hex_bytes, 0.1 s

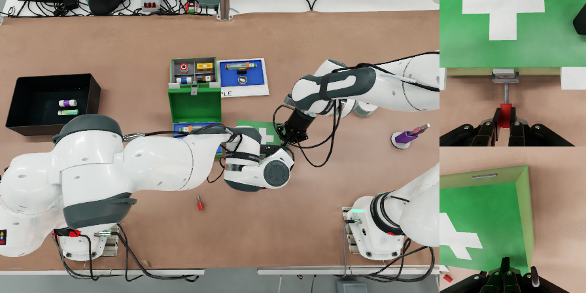R 233 946 351, -32 85 -42, 94 25 -23, 0. L 148 997 259, 3 96 27, 100 0 -9, 15. Camera 1034, -1 94 35, 100 1 0

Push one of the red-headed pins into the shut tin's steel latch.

800800800800800800FF881E7FD80E800800800FFF
